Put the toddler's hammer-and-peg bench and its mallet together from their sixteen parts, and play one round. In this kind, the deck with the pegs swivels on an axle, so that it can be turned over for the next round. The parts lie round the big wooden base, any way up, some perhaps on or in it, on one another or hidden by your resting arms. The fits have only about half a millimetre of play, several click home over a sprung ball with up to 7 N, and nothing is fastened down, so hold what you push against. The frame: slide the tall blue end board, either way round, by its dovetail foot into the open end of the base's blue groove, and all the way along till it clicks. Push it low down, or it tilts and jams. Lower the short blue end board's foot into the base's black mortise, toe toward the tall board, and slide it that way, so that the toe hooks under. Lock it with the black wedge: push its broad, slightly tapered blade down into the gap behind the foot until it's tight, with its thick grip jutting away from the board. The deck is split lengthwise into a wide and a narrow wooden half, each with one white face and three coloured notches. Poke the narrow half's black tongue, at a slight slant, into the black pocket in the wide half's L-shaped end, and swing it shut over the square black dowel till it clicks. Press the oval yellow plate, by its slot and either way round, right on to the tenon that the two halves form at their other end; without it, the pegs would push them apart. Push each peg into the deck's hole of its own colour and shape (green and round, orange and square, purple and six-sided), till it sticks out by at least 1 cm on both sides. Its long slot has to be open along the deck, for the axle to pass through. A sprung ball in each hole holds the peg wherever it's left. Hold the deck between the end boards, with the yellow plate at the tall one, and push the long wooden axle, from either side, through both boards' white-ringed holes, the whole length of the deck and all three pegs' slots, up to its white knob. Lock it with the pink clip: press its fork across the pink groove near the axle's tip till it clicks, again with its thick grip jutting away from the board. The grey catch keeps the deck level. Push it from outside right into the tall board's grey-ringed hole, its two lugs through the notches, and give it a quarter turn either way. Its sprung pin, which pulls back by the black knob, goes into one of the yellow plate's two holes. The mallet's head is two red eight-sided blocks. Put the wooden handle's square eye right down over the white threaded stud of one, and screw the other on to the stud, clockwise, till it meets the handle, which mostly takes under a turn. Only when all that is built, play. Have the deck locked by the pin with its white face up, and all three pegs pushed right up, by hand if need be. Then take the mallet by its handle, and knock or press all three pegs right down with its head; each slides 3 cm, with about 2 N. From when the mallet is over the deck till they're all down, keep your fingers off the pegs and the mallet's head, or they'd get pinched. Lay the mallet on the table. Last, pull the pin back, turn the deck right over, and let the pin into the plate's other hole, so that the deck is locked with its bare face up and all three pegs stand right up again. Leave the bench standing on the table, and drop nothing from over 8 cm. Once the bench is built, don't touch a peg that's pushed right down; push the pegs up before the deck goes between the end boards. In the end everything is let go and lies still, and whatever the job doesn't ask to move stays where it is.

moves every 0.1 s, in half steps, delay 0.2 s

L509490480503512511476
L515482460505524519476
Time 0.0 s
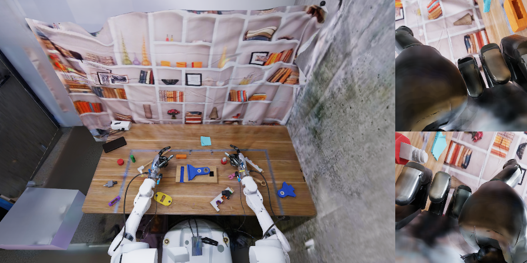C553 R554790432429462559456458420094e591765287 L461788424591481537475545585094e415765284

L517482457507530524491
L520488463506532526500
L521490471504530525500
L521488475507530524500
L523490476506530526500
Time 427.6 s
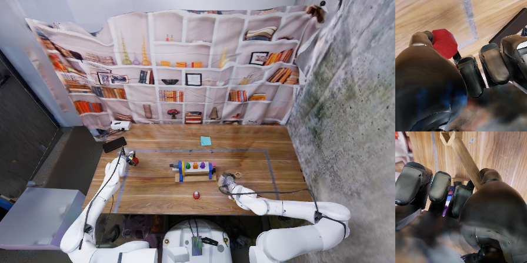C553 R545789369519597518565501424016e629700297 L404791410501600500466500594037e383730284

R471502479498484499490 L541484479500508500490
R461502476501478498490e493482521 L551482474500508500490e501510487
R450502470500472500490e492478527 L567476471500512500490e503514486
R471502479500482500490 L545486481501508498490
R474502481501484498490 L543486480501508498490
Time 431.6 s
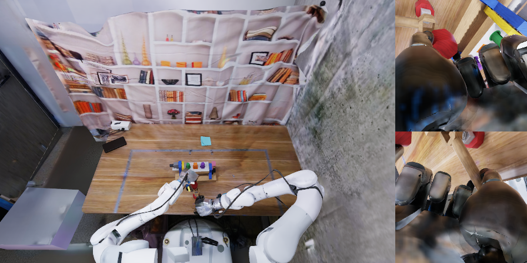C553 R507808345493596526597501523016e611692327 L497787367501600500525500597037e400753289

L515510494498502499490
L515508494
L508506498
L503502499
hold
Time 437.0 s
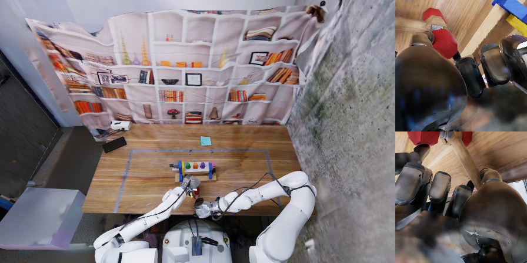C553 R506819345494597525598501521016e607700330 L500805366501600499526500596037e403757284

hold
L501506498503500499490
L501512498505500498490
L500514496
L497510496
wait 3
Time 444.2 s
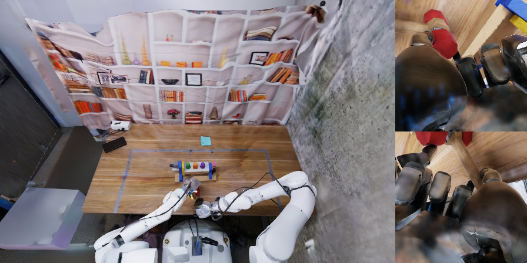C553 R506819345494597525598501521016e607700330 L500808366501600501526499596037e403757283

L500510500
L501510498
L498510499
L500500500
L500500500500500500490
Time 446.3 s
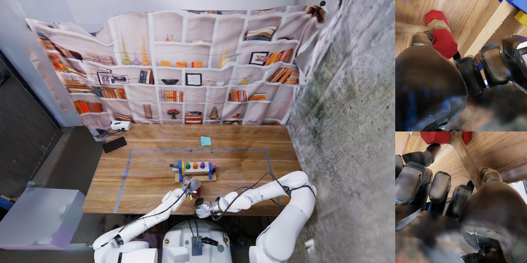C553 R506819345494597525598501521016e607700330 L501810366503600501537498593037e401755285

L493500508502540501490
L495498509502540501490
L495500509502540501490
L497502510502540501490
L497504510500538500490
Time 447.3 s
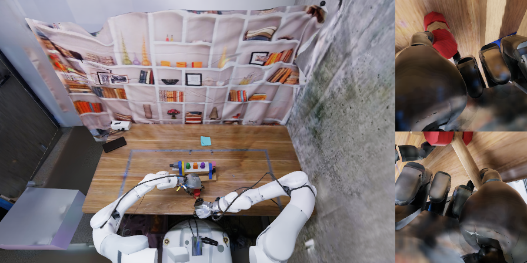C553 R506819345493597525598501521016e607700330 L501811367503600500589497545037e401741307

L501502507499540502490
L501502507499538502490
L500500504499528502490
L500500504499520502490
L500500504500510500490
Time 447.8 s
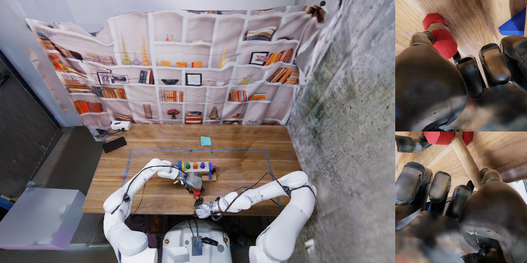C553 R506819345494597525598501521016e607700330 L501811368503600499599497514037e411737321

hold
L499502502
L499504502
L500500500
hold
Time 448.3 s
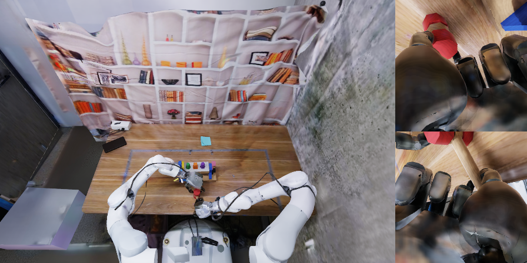C553 R506819345494597525598501521016e607700330 L501811368503600499599497509037e415735325

hold
hold
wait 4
L500500500500500500522
L500500500500500500522
L500500500500484500519
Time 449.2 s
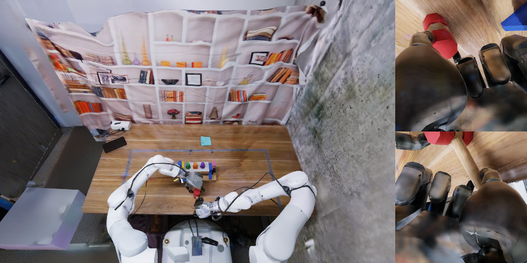C553 R506819345494597525598501521016e607700330 L501811368503600499599497510037e413735323

L498500499500470500500e450510458
L491506495499464502500e440514444
L492508489499464502500
L498506487499464502500
L500504488499462502500
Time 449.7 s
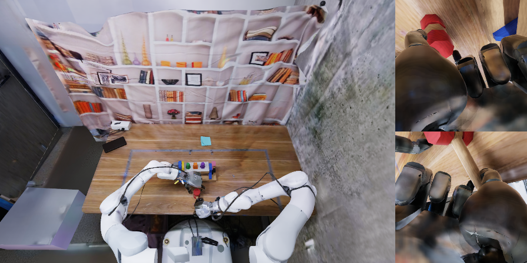C553 R506819345494597525598501521016e607700330 L501811369503600500594497533055e406738315

L501502489500462500500
L501502487500464500500
L501502487498464499500
L502500488498464499500
L504502489498462499500
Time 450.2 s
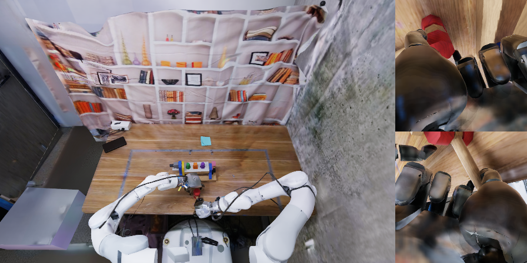C553 R506819345494597525598501521016e607700330 L500811369502600501578498563055e398742301

L505502487500462500500
L505502487498464499500
L505500487498464499500
L506498490498462499500
L510498487498462499500
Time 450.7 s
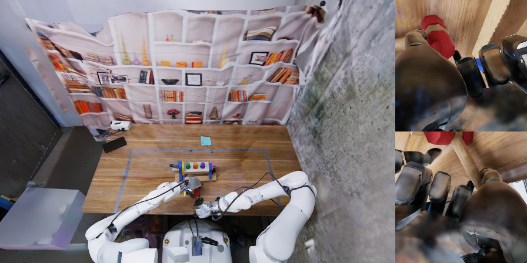C553 R506819345494597525598501521016e607700330 L500811368500600501552499585055e397748291

L512500486498464499500
L513502484497464498500
L513504484497464496500e553552467
L512504486497464496500e559552469
L511506485495478497478
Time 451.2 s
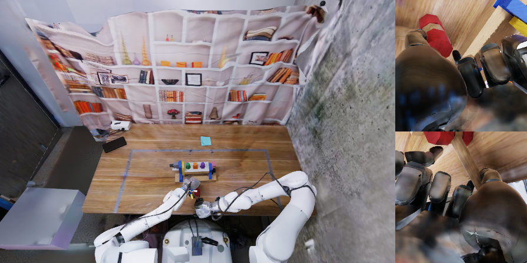C553 R506819345494597525598501521016e607700330 L500810368499600502520498598055e404758285

L509506489497494498478
L501504498500500500491
hold
hold
hold
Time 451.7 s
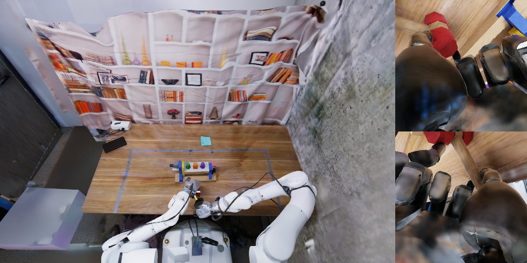C553 R506819345494597525598501521016e607700330 L501811366501600500511500599039e408762283

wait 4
L500502500500516500500
L499502502500534500500
L496500503500542500500
L496496503500540500500
L496496503501540503500
L496496503501540503500
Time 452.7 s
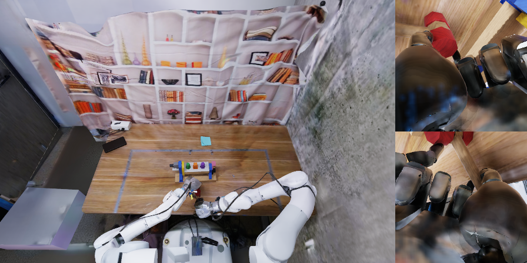C553 R506819345494597525598501521016e607700330 L501811367502600500536499593039e401755286

L497498505502542501500
L496498507502542501500
L498500508502540501500
L499500506502540501500
L499500506500540500500
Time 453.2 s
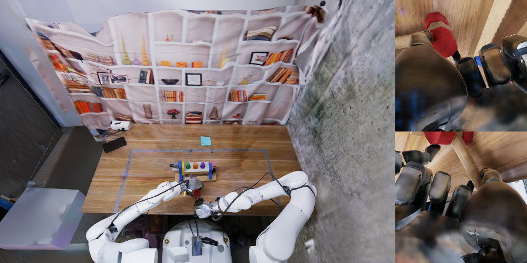C553 R506819345494597525598501521016e607700330 L501811367502600500566499575039e397746295

L499502506500540500500
L499502506502540501500
L499502506501540503500
L499502506501540503500
L501502507501542503500
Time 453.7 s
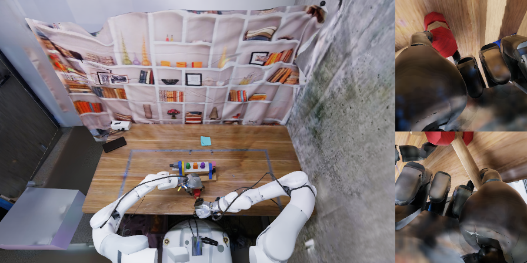C553 R506819345494597525598501521016e607700330 L501811367502600500588498547039e401741307

L499502506499542502500
L499500506499540502500
L499500506501536503500
L501500507501532503500
L500500504501518503500
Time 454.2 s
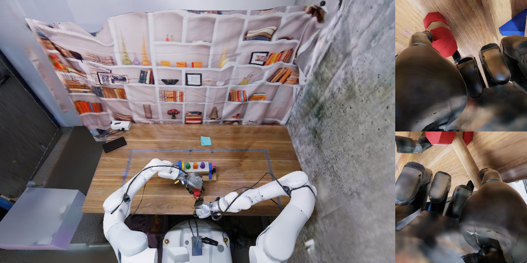C553 R506819345494597525598501521016e607700330 L502811368502600499599498514039e412736322

L500498504
hold
L499500502
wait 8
L500500500500500500520
L501500498500500500520
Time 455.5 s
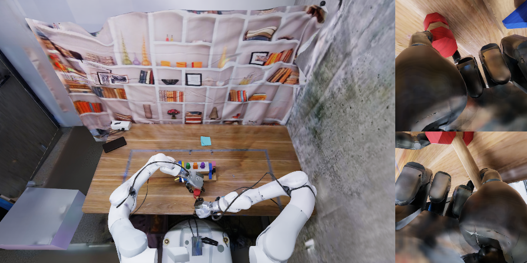C553 R506819345494597525598501521016e607700330 L501811368501600499600499506039e416734326

L501500498498484499511
L502498497499470497500e448508462
L494506494500464500500e437512449
L492508489499466502500
L499506486497466501500
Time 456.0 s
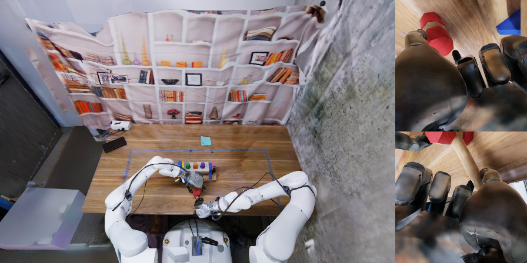C553 R506819345493597525598501521016e607700330 L501811370501600500597499523054e410735320

L501502489498464499500
L502500488501464498500
L502502488501466498500
L503500486498466499500
L504500489497464498500
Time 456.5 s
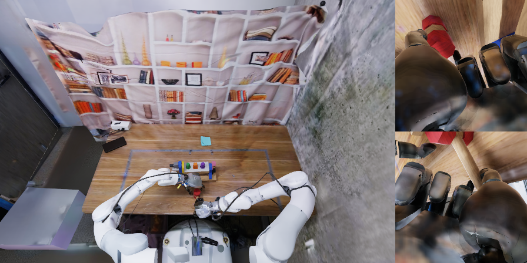C553 R506819345493597525598501521016e607700330 L501811369500600501585499552054e400739308

L504500489499464497500
L502500488499466497500
L503500486498466499500
L504500489498464499500e505534455
L507500488499464497500e511540456
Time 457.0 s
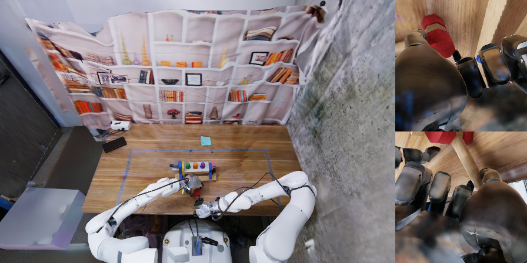C553 R506819345494597525598501521016e607700330 L500811368500600500565500576054e396744297

L509500484497464496500
L508502486497464498500
L510500487497466496500
L511502485497480496479
L508504486497494498479
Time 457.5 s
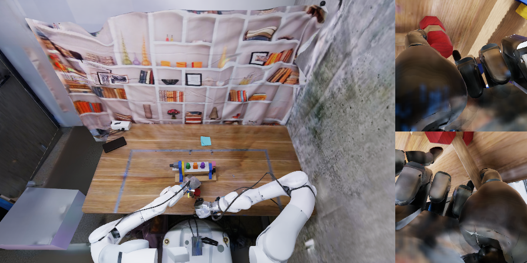C553 R506819345494597525598501521016e607700330 L500811368500600501537499593054e399751289

L504502493498500499490
L504500497
L504500497
L502500497
L502500497500500500507
hold
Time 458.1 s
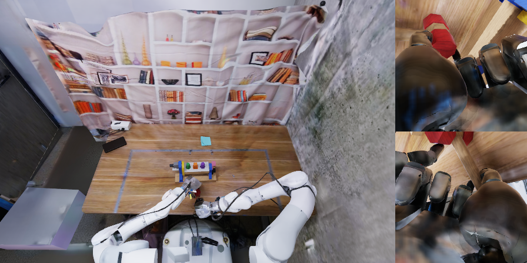C553 R506819345494597525598501521016e607700330 L501811367501600500534500594040e400754287

hold
hold
hold
L500502500500516500500
L500506500500532500500
L496506503500540500500
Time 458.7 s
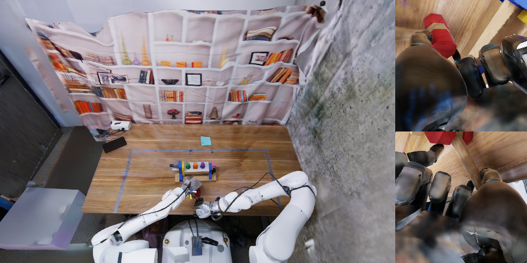C553 R506819345494597525598501521016e607700330 L501811367501600500537499593040e400752289

L496506503500542500500
L496504503499542502500
L496504503499540502500
L496504503501540503500
L498504503501542503500
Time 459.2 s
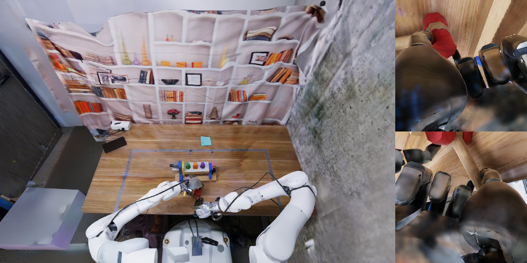C553 R506819345494597525598501521016e607700330 L501811367502600500567499574040e397745297

L498506503499542502500
L498506503500540500500
L498506503500532500500
L498504503499526502500
L498504503499522502500
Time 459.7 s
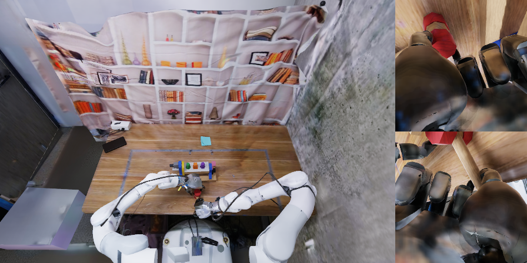C553 R506819344494597525598501521016e607700330 L502812368502600500588498547040e401740308

L498504503499522502500
L498502503499522502500
L498502503501522503500
L498502503502522501500
L496502503500522500500
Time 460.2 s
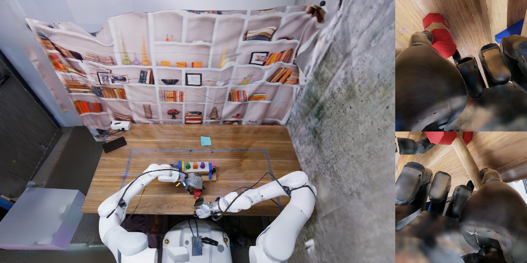C553 R506819345494597525598501521016e607700330 L502812368501600499596499529040e407737317

L496502503499522502500
L496502503499522502500
L496504503499522502500
L497504501499522502500
L497502501499514502500
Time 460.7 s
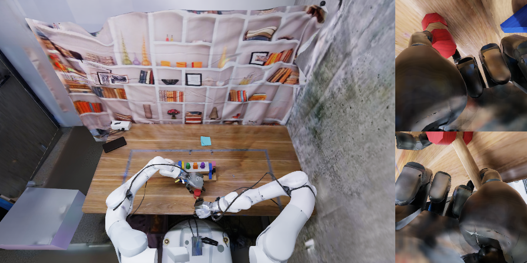C553 R506819345494597525598501521016e607700330 L502812368502600499600498509040e414734325

L497502501e505474516
L496502500e495478509
L496504500
L496502500
L496504500
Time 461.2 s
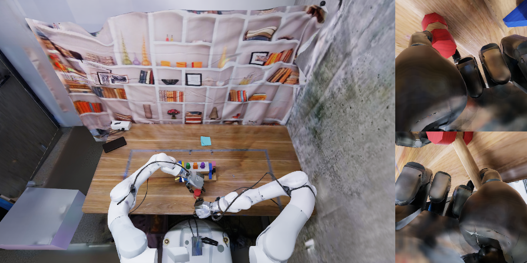C553 R506819345494597525598501521016e607700330 L502812368502600499600498503040e417730329

L500500500
hold
hold
hold
hold
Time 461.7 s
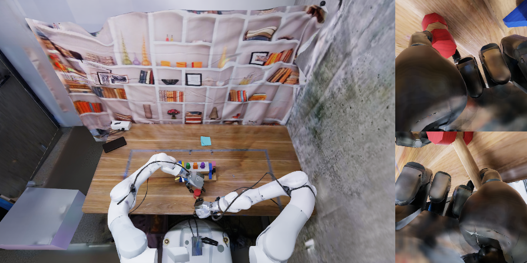C553 R506819345494597525598501521016e607700330 L502812368501600499600499503040e417730329

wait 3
L500500500500500500520
L500500500500500500520
L500500500501484498511
R504504497 L499498502501468498500
R504504497 L493502501502462501500e435514448
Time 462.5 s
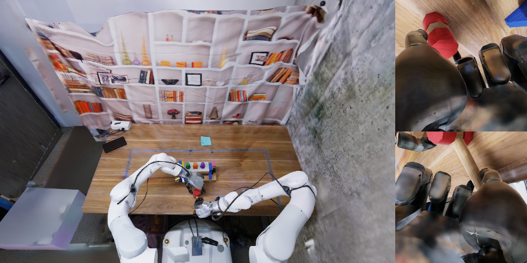C553 R506819345493596525598501521016e607700330 L503811368502600499600498507054e415731327

R502504497 L495502497500462500500e440512448
R502502497 L496502495500464500500
L495502493500464500500
L500498496502462501500
L500498496502462501500
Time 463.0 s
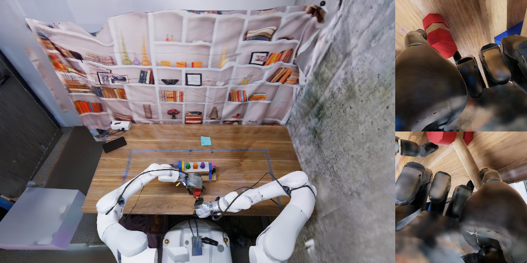C553 R506819345494597525598501521016e607700330 L502812368501600499592499540055e402734315

L501496494501462498500
L499496493499462497500
L499498493501462498500
L501498494500462500500
L502496492498462499500
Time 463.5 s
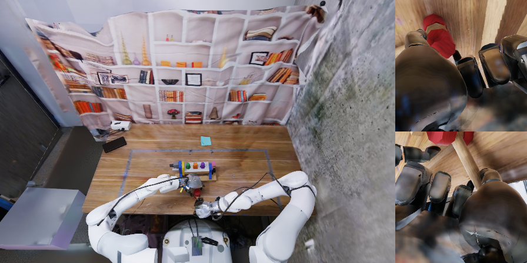C553 R506819345494597525598501521016e607700330 L501812368501600500573499568055e396738303

L502496492501462498500
L501496494501462498500e509538459
L503498490498462499500e516544463
L507496492499462497500
L507496492499462497500
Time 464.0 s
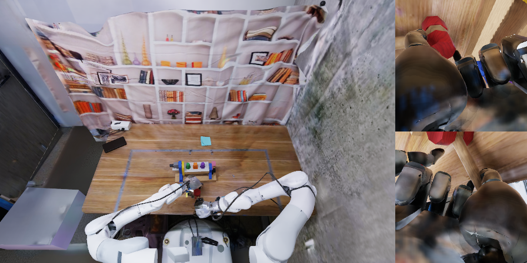C553 R506819345494597525598501521016e607700330 L500812368500600500546500589055e396746295

L506498490499462497500
L507500488499462497500
L509502489497478498478
L509502489497494498478
L499498502501500498491
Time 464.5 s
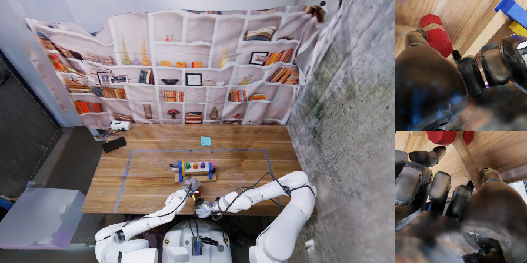C553 R506819345494597525598501521016e607700330 L501812366500600500518500598044e403755290

L498498503
L498498503
L498498503
L498498503
L498498503
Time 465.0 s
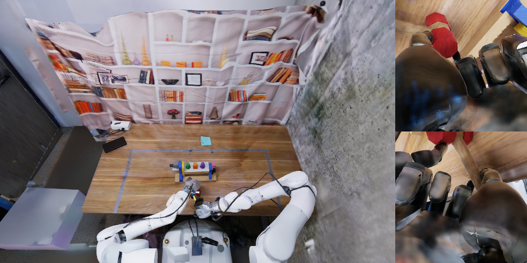C553 R506819345493597525598501521016e607700329 L501812366501600500518500598038e403755290

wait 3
L499500502500508500500
L500506500500518500500
L499508502502522501500
L497508501502522501500
L496508500499522502500
L500500500500500500500
L500500500500500500500
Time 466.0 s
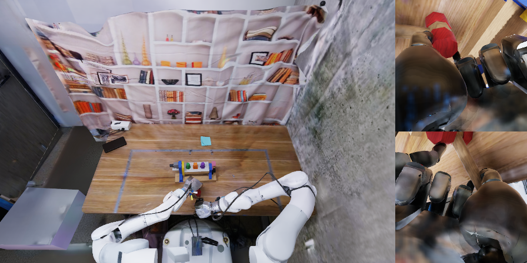C553 R507819345494597525598501521016e607700329 L502812366502600501535498594038e399751291

L502502497
hold
hold
hold
L501502498500510500500
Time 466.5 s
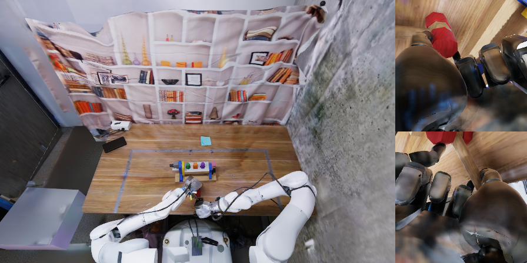C553 R506819345494597525598501521016e607700329 L502812366502600501535498594038e398750291

L500504500500518500500
L499504502500522500500
L500500500500500500500
L500500500500500500500
L502502497
hold
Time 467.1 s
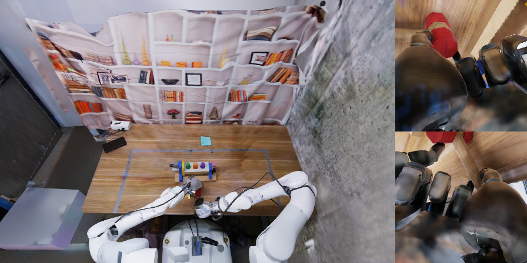C553 R506819345494597525598501521016e607700329 L502812367503600501543498590038e397747293

hold
hold
R497500501502500501518
R497500501502500501518 L501500498500498500500
R500500500500500500516
R507506499
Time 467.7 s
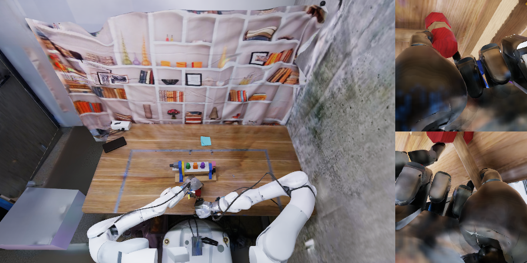C553 R505818345492596526598502521027e607700329 L502812367503600501544498590038e396747293

R506506501
R505504503
R505504503
R503502499
hold
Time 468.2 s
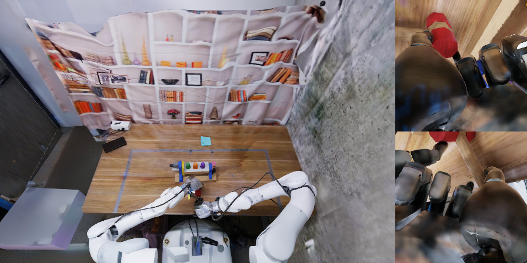C553 R506819345493596525598501521030e607700330 L502812366503600501544498590038e397747292

hold
hold
hold
R501486498 L500500500500500500464
R502476497 L500500500500500500464
R501472498 L500500500500500500464
